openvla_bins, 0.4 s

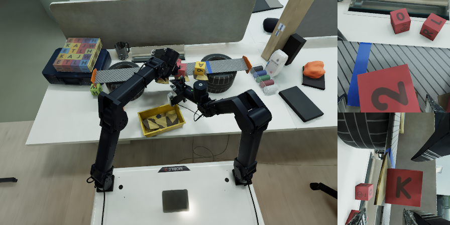R 17 -144 927, -73 -48 49, -13 -61 -78, 32. L -38 -210 933, -12 -23 97, 98 -16 8, 76. Camera 858, -3 -55 -84

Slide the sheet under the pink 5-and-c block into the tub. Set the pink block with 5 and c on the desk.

121 122 132 128 128 128 93 127 127 134 128 128 128 222
